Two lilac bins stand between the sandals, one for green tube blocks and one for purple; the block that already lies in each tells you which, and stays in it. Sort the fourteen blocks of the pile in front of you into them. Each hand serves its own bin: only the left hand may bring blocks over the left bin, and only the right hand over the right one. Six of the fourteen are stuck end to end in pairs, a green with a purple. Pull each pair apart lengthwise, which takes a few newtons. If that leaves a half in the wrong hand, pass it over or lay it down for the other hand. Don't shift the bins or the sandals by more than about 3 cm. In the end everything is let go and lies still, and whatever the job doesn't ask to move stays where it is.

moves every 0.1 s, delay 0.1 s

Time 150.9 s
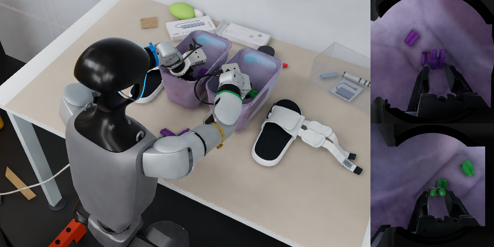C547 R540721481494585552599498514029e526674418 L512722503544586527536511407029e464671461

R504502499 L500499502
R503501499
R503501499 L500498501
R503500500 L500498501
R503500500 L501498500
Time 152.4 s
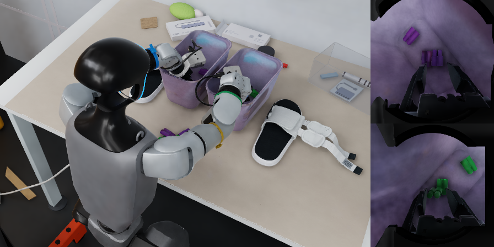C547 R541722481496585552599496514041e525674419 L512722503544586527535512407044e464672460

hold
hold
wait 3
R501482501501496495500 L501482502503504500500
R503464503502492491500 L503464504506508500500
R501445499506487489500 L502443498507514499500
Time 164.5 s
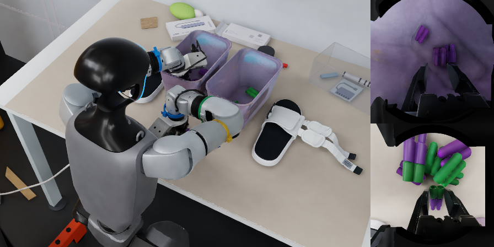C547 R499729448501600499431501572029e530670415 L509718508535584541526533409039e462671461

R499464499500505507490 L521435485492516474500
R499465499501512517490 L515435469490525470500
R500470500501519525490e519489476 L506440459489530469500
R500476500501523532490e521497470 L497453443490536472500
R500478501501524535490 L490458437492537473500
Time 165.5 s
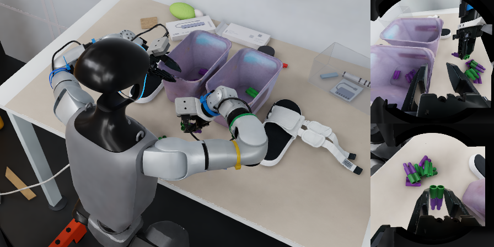C547 R504712447436574521499471596029e542671393 L498692472582547467457511410039e424676462

R501479506505523538490 L484517453497524479500e486537483
R498482508504521536490 L496532465494512478500e496548480
R495484509503519534490 L504541476492502479500
R492487510502515529490 L510537488493493483500
R490489509502512524490 L513535490492491486500
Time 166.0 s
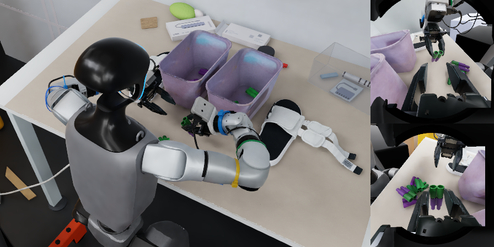C547 R503709448419536546541480589029e542679384 L497708455583518448445515418039e420691455

R494491507502508514490 L508519497496493492500
R498492504502504507490e498508497 L503507501498496496500
R499492502502501503490e499505498 L499500503
R499493501 L499499502
R499495500 L499498502
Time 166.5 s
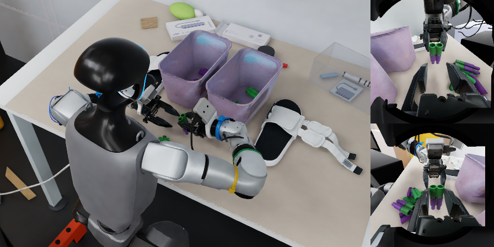C547 R502708451419526553550484585029e541683383 L499714453587512452450516415039e422698450

R498496499 L499498502
R499497500 L499498502
R499498500 L500497502
L500497502
hold
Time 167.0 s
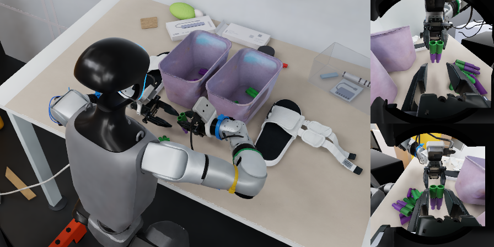C547 R501707450418525552549483585029e541683383 L499713454587511453451516414039e422698450

hold
hold
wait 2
L510501494
L520501488500500499500
L524503485
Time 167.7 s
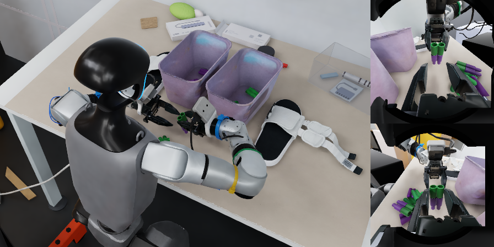C547 R501707450418525552549484585029e541683383 L502713453588509454453516413039e423698450

L521504486
L512504492
L506503494
L502502497
L502501497
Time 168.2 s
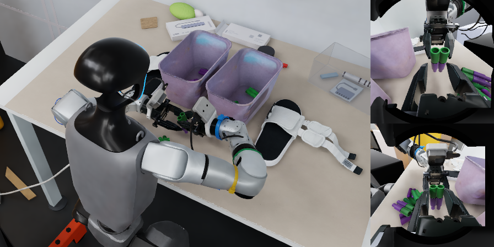C547 R501707450418525552549484585029e541683383 L506713450588509454453516413039e427700450

L502501497
L502501497
L501501498
hold
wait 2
L500500500500500500461
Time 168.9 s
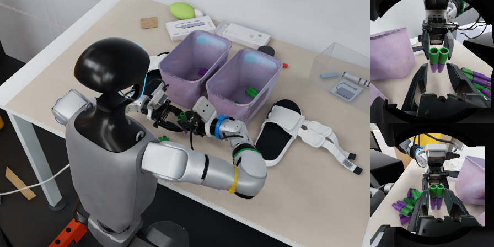C547 R501707450418525552549484585029e541683383 L507714449588510453452516414039e427700450

L500500500500500500461
L500500500500500500472
L500500500500500500472
L500500500500500500472
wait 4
R500497500 L501503500
R499495500 L502505500
R497492500 L502508500
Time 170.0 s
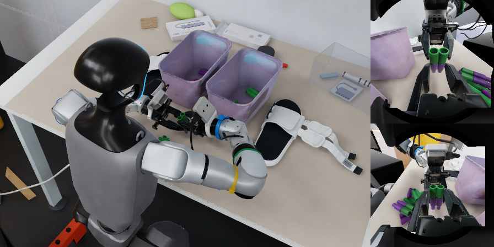C547 R502707450419526552550485585029e541682382 L507714449588509453452516414029e427701450

R495488500 L502510501
R494486500 L502511501
R494486500 L502511501
R495489500502498501490 L500508502
R500497500 L500503501
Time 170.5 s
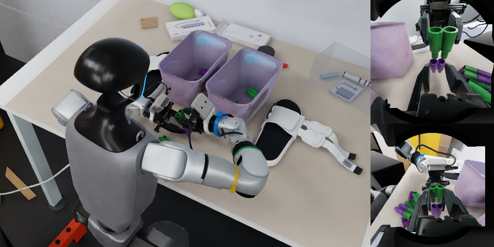C547 R500703450418525552549484586029e542681382 L508717449588510453452516414029e429702449

hold
hold
hold
hold
hold
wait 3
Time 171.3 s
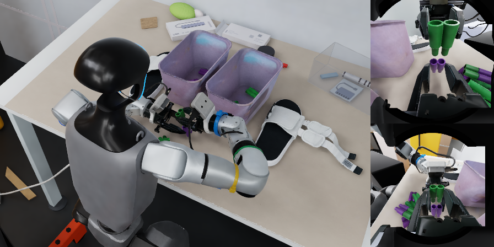C547 R500703450418525552549484585029e542679382 L508718450588510453452516414029e429700451

R507485504502500497490 L496492504500502503490
R514471507504501493490 L493485509500503506490
R524456512504505489490 L490466514501505509490
R530450515502508487490 L488452518503505510490
R534455520499514489490 L490438520506503510490
R535464523496517491490 L494432517506500509490
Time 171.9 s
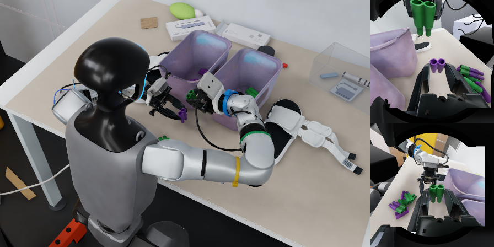C547 R510684456427535559551471581029e543669384 L504703456582525448444515419029e427690458

R540480530491523494490 L501432525508491508490
R543488535489526495490 L504436534509483509490
R543508539485529496490 L511456551507473511490
R543525540482529495490 L515476565504465513490
R542538536481528493490 L518504573501461515490
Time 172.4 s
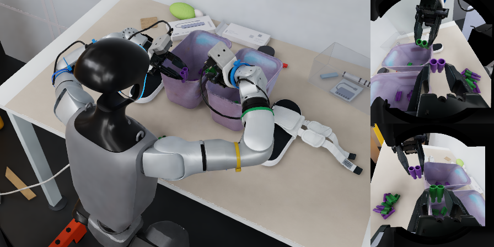C547 R524680471453551572573477564029e542662393 L508678471587542473462521410029e431673465

R539542532481526492490 L518523575500460517490
R540547524481525491490 L516540572501461519490
R537548520481524490490 L514548568502463520490
R536550513481522488490 L509557558502466521490
R534550508481521487490 L505561550503468521490
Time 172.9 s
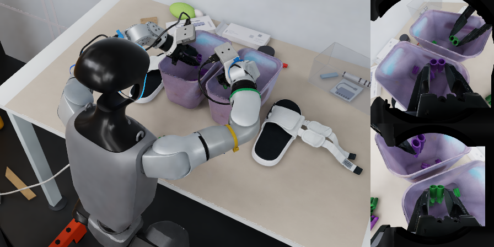C547 R535700482481574565589485544029e535663408 L518694497575565516506517402029e448670466

R532546501483519487490 L499560536503474518490
R533541495485518487490 L493555528504479515490
R528531492488514488490 L491542519504486511490
R524526490490512490490 L491537512503490509490
R518515492494507492490 L491522509502493505490
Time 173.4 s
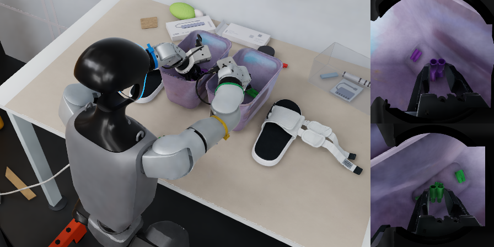C547 R542716482502587550594482528029e527667418 L519718504553578533527522406029e463674461

R515507495496504493490 L492508508502496503490
R510502497498501494490 L496499506502498501490
R510500498498501495490 L497498505
R508499499499500496490 L498497505
R507499499499500496490 L498497504
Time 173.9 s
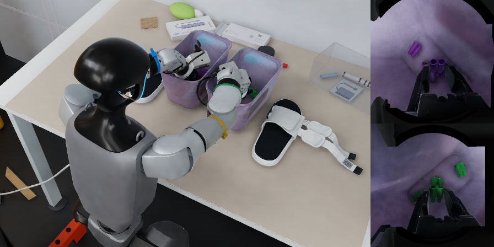C547 R544719481505588547595480526029e526668419 L518721505551579535529523407029e465675459

R507498499500500496490 L499497503
R504498499 L501497501
R502499500
hold
hold
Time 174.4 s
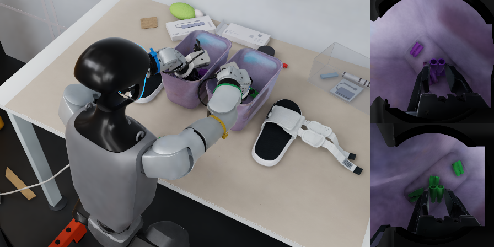C547 R545718480508588547594477526029e526668419 L517720506551578536529524407029e465675459

hold
hold
R500500500500500500517 L500500500500500500514
R500500500500500500517 L500500500500500500514
R500500500500500500515 L500500500500500500512
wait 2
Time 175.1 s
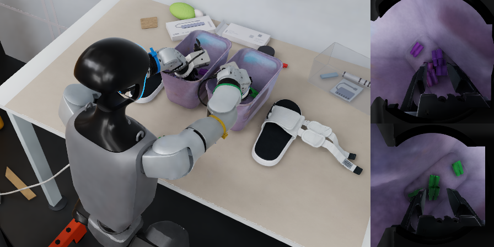C547 R545718480508588547594477526045e526668419 L517720506550578537529524408041e465675459

hold
hold
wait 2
R498482504504496501500 L499482500502503501500
R495464507508491502500 L498465499503505502500
R483445503511482507500 L495447489499511496500
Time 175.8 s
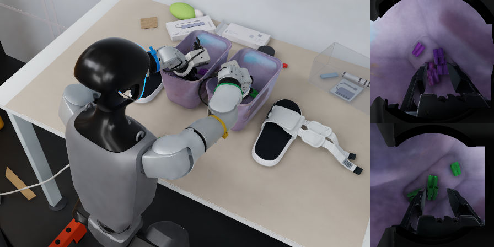C547 R547713481508586551593475528045e528665416 L517714507550578538527527408041e460673461

R474436495511476510500 L489440482495514490500
R457438482509469512500 L479442470489519482500
R441446474506463512500 L477449456485525478500
R426467468500456509500 L473459446487530477500
R425481464497454505500 L467463445491531478500
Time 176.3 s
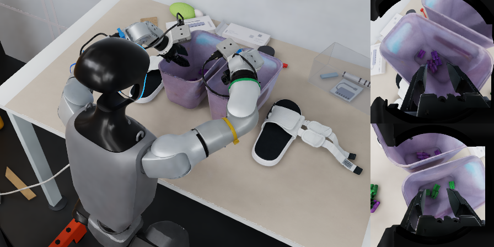C547 R532688474474579556576481562045e536656406 L505693498572568513508512401041e439668466

R427505462492453501500 L468474442495532482500
R435520461489454499500 L465478448499529486500
R444538461485456497500 L466492452501527491500
R450549460482458497500 L464500459502525494500
R460553461481463496500 L466516465498520498500
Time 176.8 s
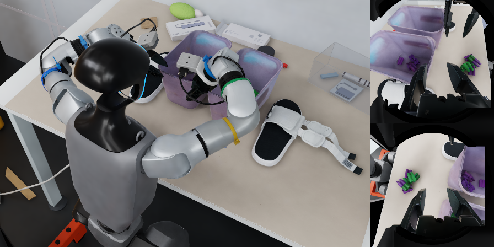C547 R503698458450586511518498598045e535657408 L488691477579558479469507405041e417670460

R466554463482467496500 L467527472496515500500
R473546469485473497500 L473531480494509501500e483510486
R480539474488479497500 L477529486495505501500e488512488
R490521485493489499500 L487516495
R496509493497496500500 L494503501
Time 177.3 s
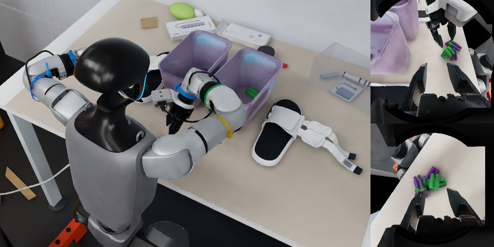C547 R492718445459587474479519596045e530665416 L476705467572558463456498410041e409672455

R498501498 L500496503
R497500499 L499497502
R497499499 L499497502
R497499499 L499497502
R497499499 L499498502
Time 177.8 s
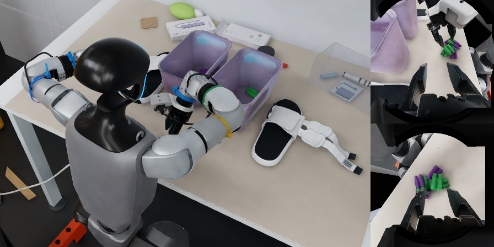C547 R492718444459587473479520596045e529666416 L476705468573558464456499410041e408673454

R497498500
R498499500
hold
hold
hold
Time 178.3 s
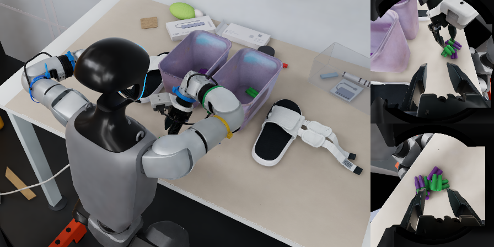C547 R492718444458587473479519596045e530667415 L476704468573557464456499410041e408673454

R498507498497507507494
R496514497495514514494
R495516498496513513500
R495514500499508507500
R495511501501503502500
R495511500
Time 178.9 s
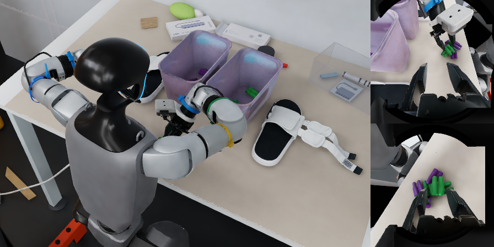C547 R490724443444579476490522597040e531673413 L476704468573557464456499410041e408673454

R497507500
R500505500
R502503500
R501502500
R501502500
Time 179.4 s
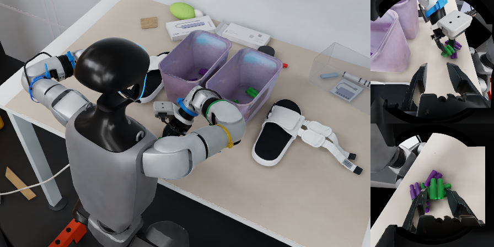C547 R489726443443579476490522597039e531674413 L476704468573557464456499410041e408673454

R501502500
R501502499
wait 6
R501501500500500500461
R501501500500500500461
R501500499499500500476
R500500499499500500476
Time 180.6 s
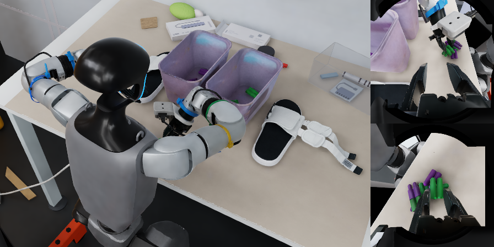C547 R489726443444579477490521597025e531674413 L476704468573557464456499410041e408673454

R500500499499500500476
hold
hold
hold
hold
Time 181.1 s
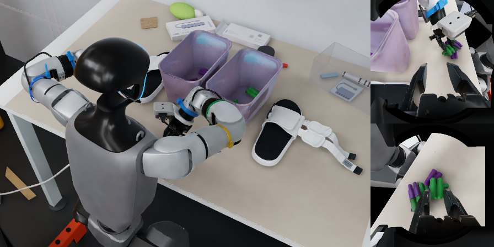C547 R489726443444579476490522597025e532672413 L476704468573557464456499410041e408673454

R501484501 L501504494499500502500
R502468502 L503509487499500503500
R512451508504510503490 L504514481499500505500
R520441514508520505490 L504517479499500506500
R533440518511531505490 L504517479500500506500
R532441519513533505490 L503517479500500506500
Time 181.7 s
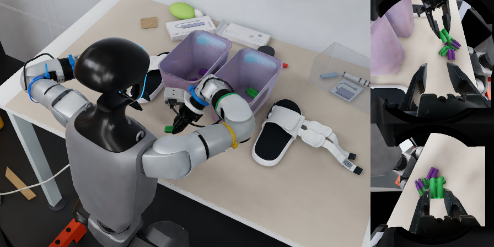C547 R499709446441580493512518598025e537664406 L477709462570561463456496410041e408673453

R539445522514537504490 L502517479501500505500
R538448524514536503490 L502516479501500505500
R542455528513538502490 L502516479501500505500
R544461531512539501490 L502516479502499505500
R548474537510540499490 L501516478503499504500
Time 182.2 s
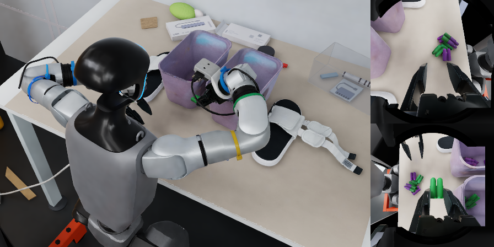C547 R519691456450577539565503576025e541656396 L478715454566566466458495410041e407674453

R550485542508541498490 L500516477503499504500
R549500544505539495490 L500514479503499503500
R546511543503536493490 L500513479503499503500
R540515536501530490490 L499512482503499503500
R536515529501526489490 L498510483503500503500
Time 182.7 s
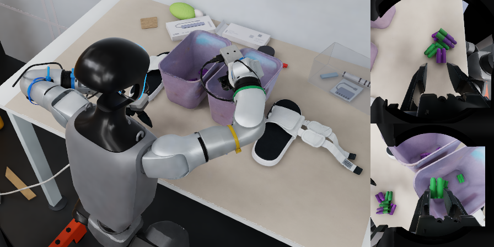C547 R538695473486579560594493532025e539657402 L479720446564571471460499408041e407675452

R523506517501515492490 L498508489
R513497508502508496490 L498505493
R506492504503502498490 L499503496
R502492504503500498490 L499502496
R501491505503500499490 L499502496
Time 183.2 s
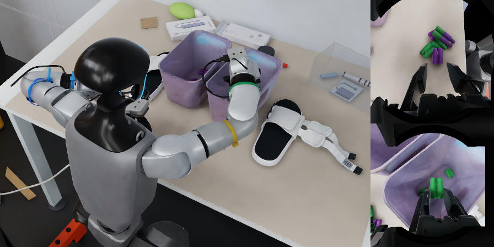C547 R544699476499580560597487519025e536659407 L478721444563572473460500408041e407676452

R501492504503500499490 L499502496
R501493504 L499502497
R500495503 L500502498
R501496501
R500498501
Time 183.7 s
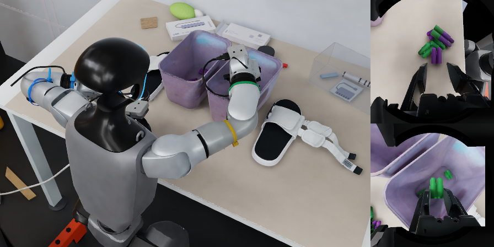C547 R544697477499579561597486519025e535659408 L478722443563573472460499408041e408677452

hold
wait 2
R499513512498500494490 L504506498494499502500
R499526525497501489490 L509512496488499505500
R503545525497505494490 L508516496489499505500
R514553516499511501490 L503518496493499505500
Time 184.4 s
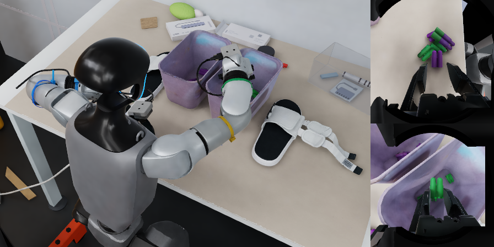C547 R541704484504580560596480520025e532663413 L482724442562571466461491409041e410681453

R515551505501512506490 L500515497497499503500
R507543503502508507490 L502510498
R506524500502505504490 L501505500
R502510501 L501502501
R501502499
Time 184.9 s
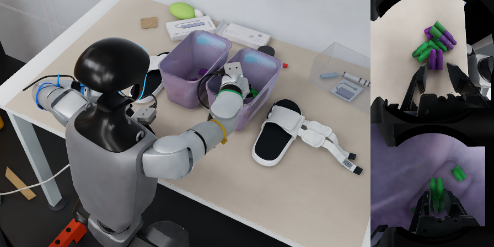C547 R544720486504579561599488509025e527672418 L482728441560572464461487409041e412685453

R501503498
R500503498
R499504498
R499504498
R499503498
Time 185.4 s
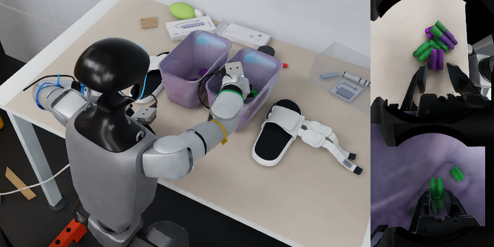C547 R544720486505579561599487508025e527672418 L482728441560572464462487409041e412685454

R500502499
hold
hold
hold
hold
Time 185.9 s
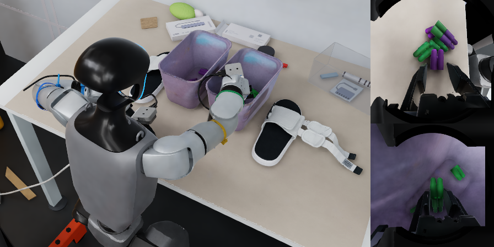C547 R544721485505579561599487508025e527672418 L482728441560572464462487409041e413685454

R500500500500500500520 L500500500500500500460
R499500500500500500520 L500500500500500500460
R499500500500500500516 L500500500500500500473
L500500500500500500476
L500500500500500500476
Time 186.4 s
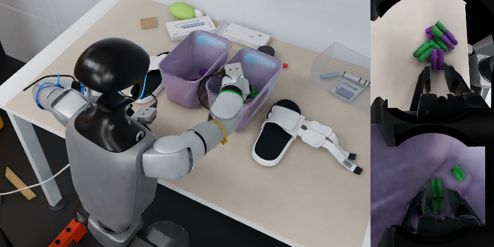C547 R544720485505579561599487509043e527672418 L482728441560572464462487409025e413685454

L500500500500500500476
hold
hold
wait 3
R501483500500496496500 L499493500
R502466501499491491500 L499487500
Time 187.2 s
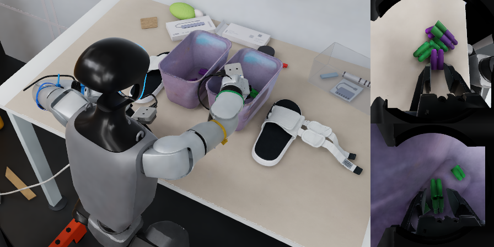C547 R544719485505579561599486509043e528670417 L482728441560572465462487409025e413683454

R499447494500485490500 L501470505502500499490
R492440488501481490500 L505457511503500497490
R478445480502476496500 L513448523506499494490
R464452477503472500500 L520445532508498492490
R455464472502467500500 L525445542509495490490
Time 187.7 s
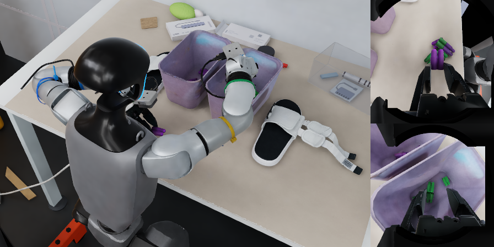C547 R541695480495577564591477534043e535659408 L486710448564570470461497408025e415677458

R453470468502465498500 L525448547508491491490
R448484466499461494500 L524453549506488491490
R449496464497459490500 L524457550504486492490
R452511463494458486500 L521467550502484495490
R457520463493459485500 L519475550500483497490
